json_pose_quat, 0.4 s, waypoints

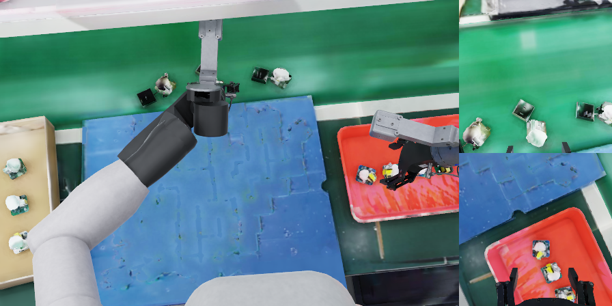R 344 -304 125, 14 31 -94, 90 -43 -1, 70. L 573 31 81, 55 -8 -83, -14 -99 0, 69. Camera 93 47 1085, 31 -3 -95, -10 -99 0
{"right": {"position": [0.344, -0.304, 0.125], "rotation": [0.095, -0.832, -0.527, -0.145], "gripper": 0.070}, "left": {"position": [0.573, 0.031, 0.081], "rotation": [0.020, 0.954, -0.067, 0.290], "gripper": 0.069}}

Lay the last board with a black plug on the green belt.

{"left": {"position": [0.548, 0.030, 0.081], "rotation": [0.023, 0.955, -0.067, 0.289], "gripper": 0.070}}
